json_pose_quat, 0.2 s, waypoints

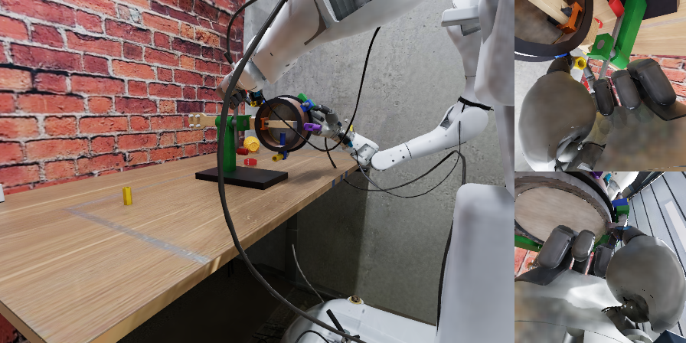R 376 -46 250, -5 97 22, -99 -1 -15, 0, tips -52 -161 220, -56 -165 222, -30 -140 134, -6 -137 139, 10 -146 127. L 523 53 254, 1 -76 -65, 100 -1 3, 17, tips -56 157 216, -55 183 217, -28 153 120, -7 157 116, 12 161 110. Camera 28 820 242, 52 -83 -22, -85 -53 0
{"right": {"position": [0.376, -0.046, 0.250], "rotation": [0.583, -0.484, 0.393, 0.521], "gripper": 0.000, "thumb": [-0.052, -0.161, 0.220], "index": [-0.056, -0.165, 0.222], "middle": [-0.030, -0.140, 0.134], "ring": [-0.006, -0.137, 0.139], "little": [0.010, -0.146, 0.127]}, "left": {"position": [0.523, 0.053, 0.254], "rotation": [0.305, 0.651, 0.634, -0.287], "gripper": 0.017, "thumb": [-0.056, 0.157, 0.216], "index": [-0.055, 0.183, 0.217], "middle": [-0.028, 0.153, 0.120], "ring": [-0.007, 0.157, 0.116], "little": [0.012, 0.161, 0.110]}}

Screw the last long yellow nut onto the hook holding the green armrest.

{"right": {"position": [0.375, -0.046, 0.250], "index": [-0.056, -0.165, 0.221]}, "left": {"rotation": [0.309, 0.653, 0.631, -0.282], "gripper": 0.000}}
